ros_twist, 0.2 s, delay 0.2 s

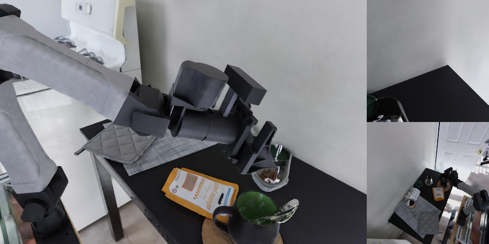R 374 -248 216, 86 -40 -30, -43 -90 -4, 74. Camera 29 -422 510, 54 65 -54, 77 -64 2

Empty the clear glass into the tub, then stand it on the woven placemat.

twist: {linear: {x: 0.065, y: 0.071, z: -0.082}, angular: {x: -0.05, y: -0.01, z: -0.03}}
gripper: {position: 0.074}
